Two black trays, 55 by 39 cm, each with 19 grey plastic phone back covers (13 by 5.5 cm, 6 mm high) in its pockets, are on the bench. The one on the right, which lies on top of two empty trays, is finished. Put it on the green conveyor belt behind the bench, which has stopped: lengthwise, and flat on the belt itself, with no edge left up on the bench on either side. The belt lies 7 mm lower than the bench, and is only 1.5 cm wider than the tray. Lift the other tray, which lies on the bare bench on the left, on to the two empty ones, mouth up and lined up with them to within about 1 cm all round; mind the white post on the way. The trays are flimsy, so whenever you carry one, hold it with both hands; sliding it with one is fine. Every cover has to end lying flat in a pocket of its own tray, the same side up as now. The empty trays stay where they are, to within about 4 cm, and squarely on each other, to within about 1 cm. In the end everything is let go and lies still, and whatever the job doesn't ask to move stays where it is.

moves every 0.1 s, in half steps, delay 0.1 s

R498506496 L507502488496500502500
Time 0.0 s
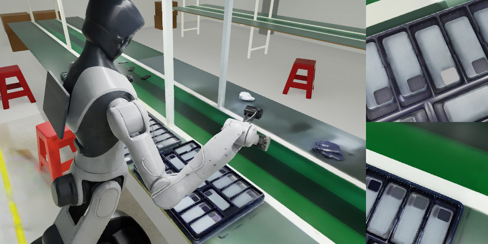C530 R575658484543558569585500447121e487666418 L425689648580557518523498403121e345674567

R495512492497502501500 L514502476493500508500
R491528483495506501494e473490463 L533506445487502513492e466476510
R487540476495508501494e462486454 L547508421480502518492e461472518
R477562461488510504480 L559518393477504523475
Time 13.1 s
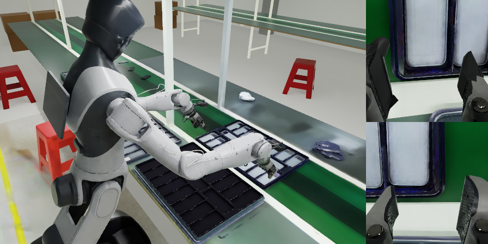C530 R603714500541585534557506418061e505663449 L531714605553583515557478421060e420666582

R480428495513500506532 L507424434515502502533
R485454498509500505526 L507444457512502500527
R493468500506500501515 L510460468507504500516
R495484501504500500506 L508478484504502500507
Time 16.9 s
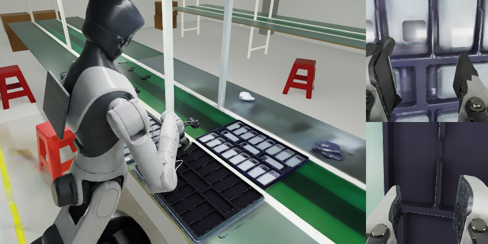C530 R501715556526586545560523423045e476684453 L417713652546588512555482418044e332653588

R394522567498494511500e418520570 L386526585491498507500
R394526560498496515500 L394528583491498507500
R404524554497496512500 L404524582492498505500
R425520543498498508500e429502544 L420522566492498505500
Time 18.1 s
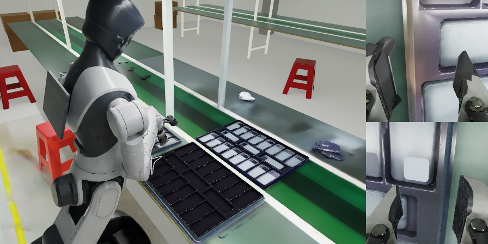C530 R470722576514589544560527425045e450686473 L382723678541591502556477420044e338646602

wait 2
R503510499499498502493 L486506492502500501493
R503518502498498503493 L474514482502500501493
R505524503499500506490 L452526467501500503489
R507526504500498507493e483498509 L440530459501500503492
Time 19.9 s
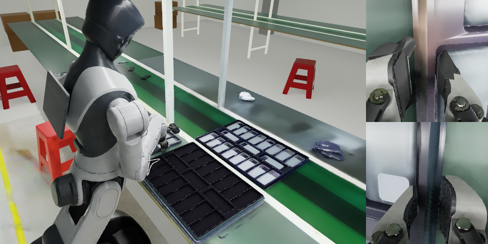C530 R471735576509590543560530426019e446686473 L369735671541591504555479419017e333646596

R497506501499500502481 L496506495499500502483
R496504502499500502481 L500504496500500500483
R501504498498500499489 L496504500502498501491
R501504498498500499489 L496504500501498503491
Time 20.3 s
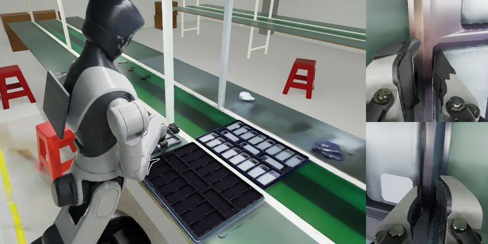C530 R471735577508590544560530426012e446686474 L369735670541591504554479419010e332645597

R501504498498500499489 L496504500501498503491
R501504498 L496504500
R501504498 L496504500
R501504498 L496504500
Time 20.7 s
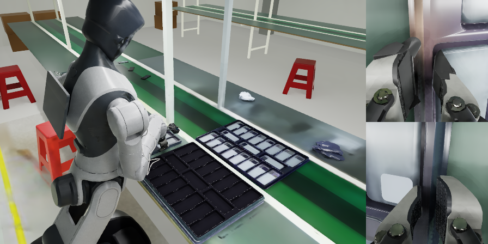C530 R471735577508590543560530426012e446686474 L369735670540591504555480419010e332644596

R501504498 L496504500
R501504498 L496504500
R501504498 L496504500
R501504498 L496504500
R501504498 L496504500
R501504498 L496504500
R501504498 L496504500
R501496498 L496494500
R501486498 L497482498
R503468499 L497464501
R505450503 L500450504
R504446505 L501448505
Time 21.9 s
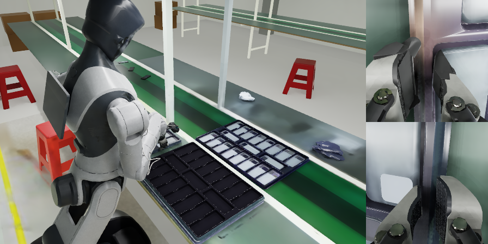C530 R470732576508590542560529426012e447686474 L369731669540592504555479419010e330642595

R502450504 L500454504
R502464504 L500466504
R504474505 L500476504e492478502
R502484504 L498488503e493482503
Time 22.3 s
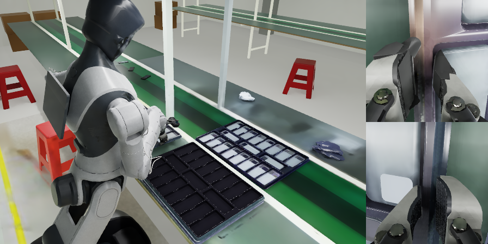C530 R471724576508590542560529426012e449686475 L369723669540592504555480419010e327639594

R502490504 L498494503
R502494501
R503494502
R503494502
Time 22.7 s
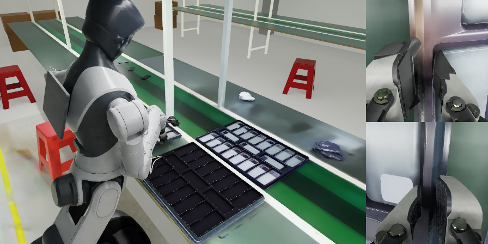C530 R471723577508590542560529426012e449686476 L369722669540592504555480419010e326637595

R502496501
hold
hold
hold
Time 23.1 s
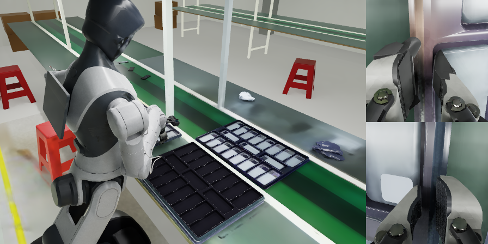C530 R471723577508590543560530426012e449686476 L369722670540592504555480419010e326637595

hold
R508502491 L505500491
R515502483 L511500481
R528504461 L521502457
R538504444 L533504438498498499491
R556504422499498502490 L549504415
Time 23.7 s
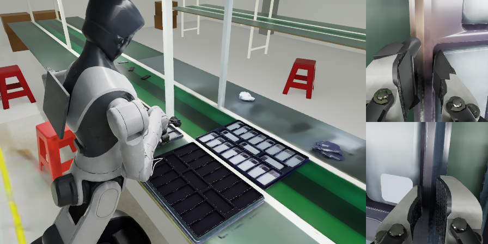C530 R475722572509590543561530426012e451687471 L373722664540592505556480420010e324638590

R567504407 L558502400
R576504396 L567500389500500500491
R577506395500500500490 L568500387
R580506394 L571500386499500497491
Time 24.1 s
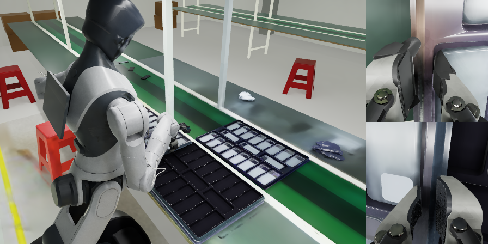C530 R486722557507590543562530427012e455688459 L383722648539592506558481421010e319640580

R580506394 L572502384
R581504392498500499490e547480407 L574502386
R582504391e554472402 L575502387e504526458
R585504390 L581502385e509530466
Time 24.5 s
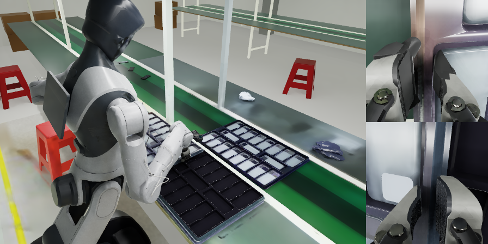C530 R503722534506589545562532429012e461686440 L398722624539592507559481421010e317642569

R585506390 L585498390
R585506390e533456417 L586496393
R585506390e542448415 L586498393
R588506385494502499490 L591498391
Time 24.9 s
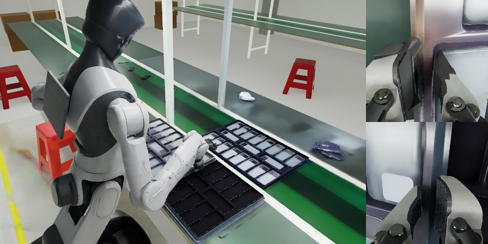C530 R519722514506589545563532429012e468679425 L414723603538592507559482422009e319648566

R587506387 L592496394
R588506389e527450444 L594496398
R588506389498506499490e531444444 L596496399498504496491e568578503
R590506386496506500490 L599494398498506496491e581582497
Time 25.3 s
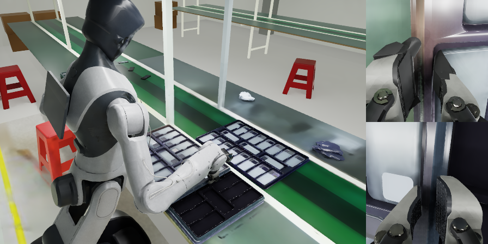C530 R536723494506589545563532429012e473670414 L430723583538592507559482422009e328659569

R589506388496506500490 L599494401498506496491
R587504391497506501490 L600494404498506496491
R587500394498506499490e539450477 L598494407498506496491
R577500406498506499490e541450478 L587494417500504496491e590552451
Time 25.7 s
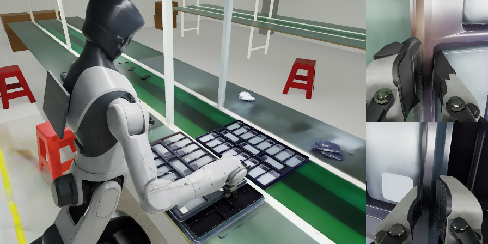C530 R552723473507589544562531428012e479663408 L448724564538592506558481421009e345673567

R567500416496504500490 L577494427e578540437
R551504435 L558498442498504499491
R541506452 L546500458
R525512471e517482499 L529506475e521508454
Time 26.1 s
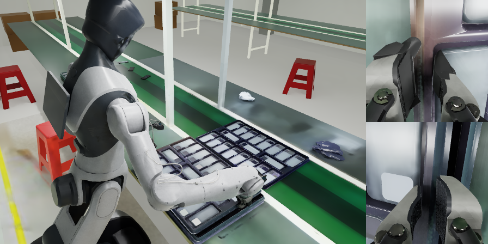C530 R564724459508590543561530427012e485656407 L461724551539592505556480420009e359681558

R515516483e512484496 L516512484e505502449
R504516489 L504514489
R501516494 L503512495
R502514497 L504508498
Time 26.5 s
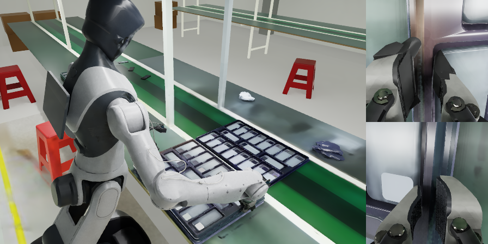C530 R566726456508590543561530426012e487654407 L464726549539592505556480419009e362681551

R500512496 L503508499e496498476
R500508496 Le497498477
R501504498
R499504497
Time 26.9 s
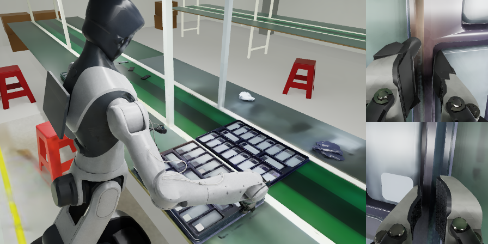C530 R566728456508590543561530426012e488655407 L464728549540592505556480419009e361681549

R499502497
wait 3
R502500497500502500514 L500498500500500500514
R503498495500502500507 L499496502500500500507
R502488497 L499488502
R498482499 L500480496
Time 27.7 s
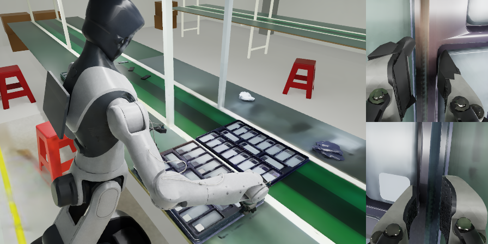C530 R567727455509590543560530426019e488655407 L464727550539592505556481420017e361681549

R500466504 L505464496499502497500e505500484
R501454505 L509450496e510500480
R511444513500498500540e517464487 L519438500497500489540
R518440520500498500540e526460492 L529434506497500482540
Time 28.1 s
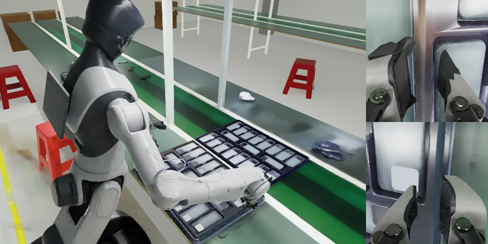C530 R567720456508590543559530425025e488652406 L464720550540591505556480420022e362681547

R517452518498498499540 L526448507499500483540
R512468514501498498540 L519464504498500487540e503498483
R504488509500498500538 L511482497499500495540e503498483
R499496506500500500523e504488498 L504492493498500499527
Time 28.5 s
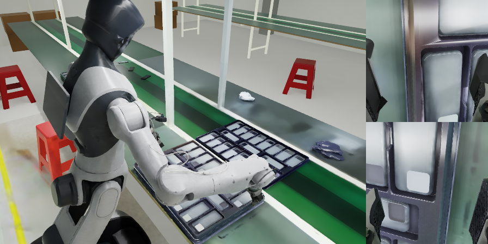C530 R571712458509590543560530426084e491647405 L468712552548587505555474421080e363681546

R498500503500500500508e502490497 L502496492498502499511
R495502501 L504496493
R496502502 L504496493
R496502502 L503496495
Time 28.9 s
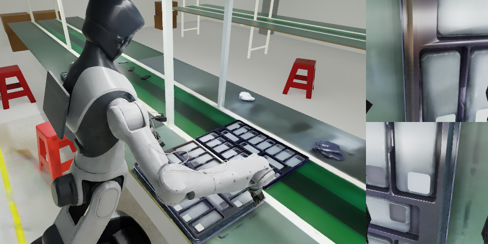C530 R571712458509590543560529425099e492646405 L468712552549587505555474421099e363681545

L503498495
L502498497
hold
hold
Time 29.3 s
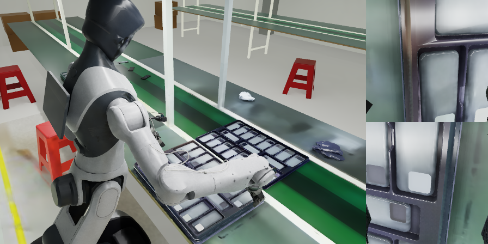C530 R571712458509590543560529426099e492646405 L469711552549587505555474421099e363681545

hold
hold
hold
hold
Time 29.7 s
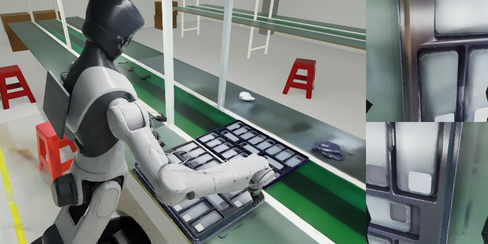C530 R571712459509590543560530426099e492646405 L469711552549587504555473421099e363681545

hold
hold
hold
hold
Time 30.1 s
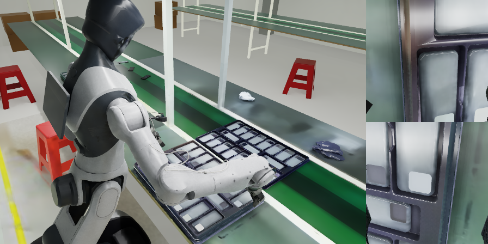C530 R571712459509590543560530426099e492646405 L469711552549587504555473421099e363681545

hold
hold
hold
hold
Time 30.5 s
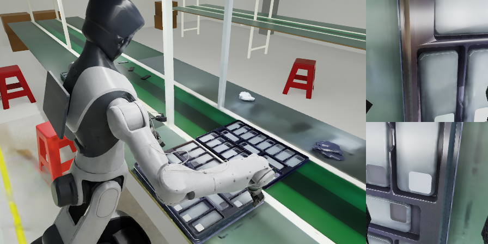C530 R571712459509590543560530426099e492646405 L469711552549587504555473421099e363681545

done
